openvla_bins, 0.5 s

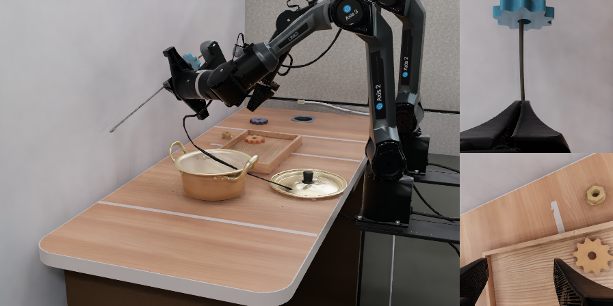R 36 -125 1523, -52 83 21, 55 13 83, 64. L -128 -149 1311, -57 -10 81, 43 81 40, 3. Camera 484, 0 -95 -31

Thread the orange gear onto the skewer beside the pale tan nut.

141 148 157 158 142 104 167 128 128 128 128 128 128 0
